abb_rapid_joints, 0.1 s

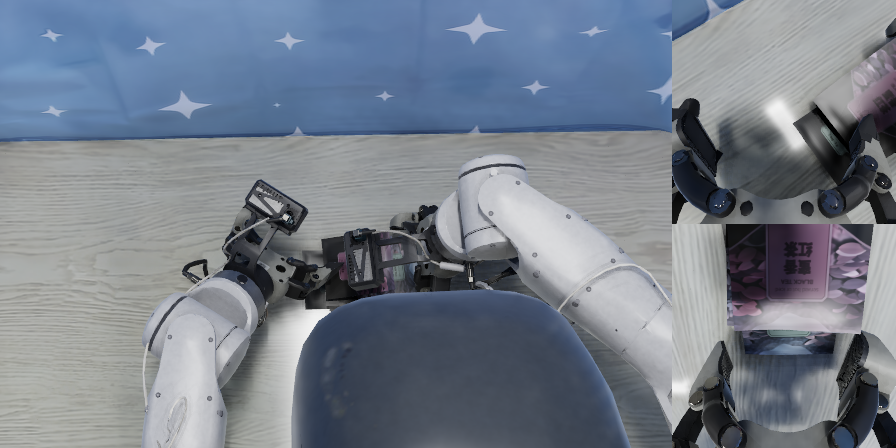R joints -40 -64 27 -80 -50 -47 64, 394 -54 25, -3 32 -95, 100 9 0, 100. L joints 92 -95 -85 -96 97 -29 -34, 431 93 38, 65 -43 -63, -54 -84 1, 121. Camera 84 48 1300, 28 -1 -96, -2 -100 0
T_ROB_R: MoveAbsJ [-40.3,-64.2,27.0,-79.9,-49.6,-47.4,63.9], vmax, fine, tool0;
T_ROB_R: g_MoveTo 99.8;
T_ROB_L: MoveAbsJ [91.5,-95.0,-84.8,-96.4,96.8,-28.9,-33.9], vmax, fine, tool0;
T_ROB_L: g_MoveTo 120.6;

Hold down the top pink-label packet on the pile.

T_ROB_R: MoveAbsJ [-39.8,-63.9,26.4,-79.8,-49.5,-47.1,63.6], vmax, fine, tool0;
T_ROB_R: g_MoveTo 99.4;
T_ROB_L: MoveAbsJ [91.8,-94.8,-84.8,-96.0,97.0,-28.8,-34.4], vmax, fine, tool0;
